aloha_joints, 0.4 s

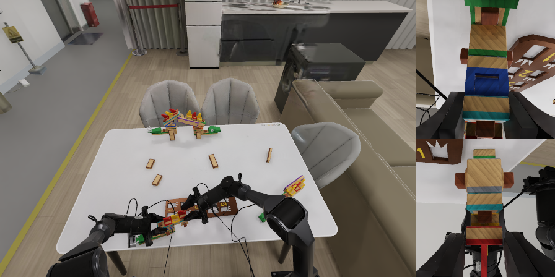R joints 35 114 -73 74 57 63, 251 99 130, -23 83 -51, -97 -26 1, 31. L joints 19 85 -28 -58 59 -48, 220 198 86, 20 -69 -70, 96 29 -1, 31. Camera -68 23 907, 69 -3 -72, -5 -100 0
[0.336, 1.485, -0.497, -1.019, 1.023, -0.830, 0.39, 0.611, 1.997, -1.266, 1.289, 1.001, 1.101, 0.38]

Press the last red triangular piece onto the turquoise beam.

[0.336, 1.485, -0.497, -1.019, 1.022, -0.830, 0.00, 0.614, 1.993, -1.283, 1.260, 1.010, 1.120, 0.00]
